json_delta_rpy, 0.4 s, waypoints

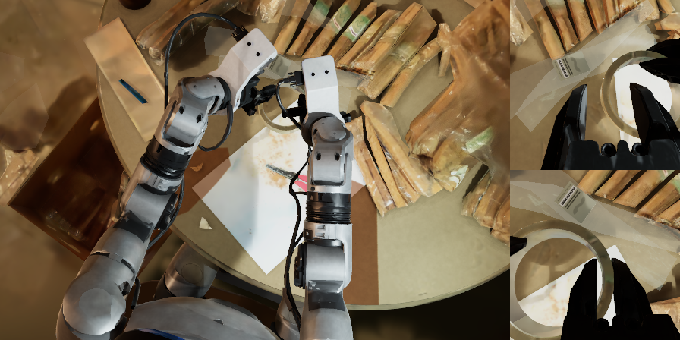R 437 0 95, 61 37 -70, 51 -86 0, 13. L 426 72 132, 62 -43 -65, -50 -86 9, 37. Camera 148 -12 858, 17 7 -98, 36 -93 0

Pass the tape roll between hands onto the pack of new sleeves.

{"right": {"position": {"x": 0.0, "y": 0.0, "z": -0.1}, "grip": 0.00}, "left": {"position": {"x": 13.2, "y": -10.1, "z": -43.0}, "rotation": {"roll": 0.0, "pitch": 0.0, "yaw": -0.1}, "grip": 0.43}}
